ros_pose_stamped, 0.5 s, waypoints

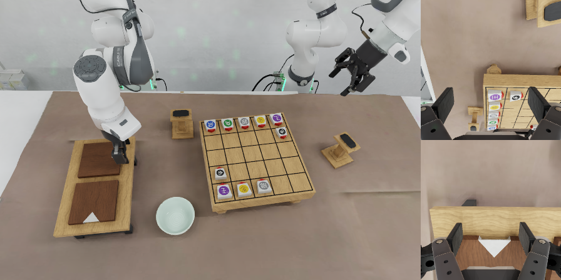R 576 -311 145, -2 0 -100, 99 11 -2, 70. L 374 376 254, 6 -42 -90, 99 17 -1, 87. Camera 1052 -54 873, -59 1 -81, 0 100 2
right_pose: {position: {x: 0.5756, y: -0.3110, z: 0.1452}, orientation: {x: -0.667, y: -0.745, z: 0.007, w: 0.007}}
right_gripper: {position: 0.0704}
left_pose: {position: {x: 0.3739, y: 0.3761, z: 0.2539}, orientation: {x: 0.628, y: 0.747, z: -0.145, w: 0.164}}
left_gripper: {position: 0.0868}

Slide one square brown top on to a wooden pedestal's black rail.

right_pose: {position: {x: 0.5797, y: -0.3100, z: 0.1235}, orientation: {x: -0.670, y: -0.743, z: 0.000, w: 0.002}}
right_gripper: {position: 0.0700}
left_pose: {position: {x: 0.3740, y: 0.3760, z: 0.2540}, orientation: {x: 0.629, y: 0.745, z: -0.145, w: 0.168}}
left_gripper: {position: 0.0876}
